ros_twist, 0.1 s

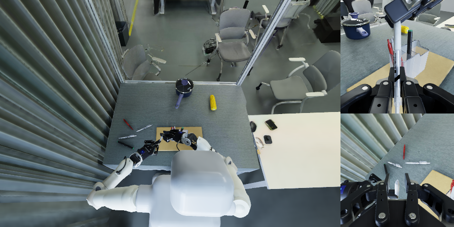R 389 121 237, 34 82 -46, 67 -55 -49, 33. L 352 154 172, 68 -68 -26, -71 -71 1, 10. Camera 2 47 1259, 47 3 -88, 3 -100 -2

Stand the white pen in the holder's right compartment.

right_twist: {linear: {x: 0.004, y: -0.005, z: 0.000}, angular: {x: 0.00, y: 0.00, z: -0.04}}
right_gripper: {position: 0.034}
left_twist: {linear: {x: 0.006, y: -0.007, z: 0.016}, angular: {x: 0.00, y: 0.00, z: 0.00}}
left_gripper: {position: 0.000}
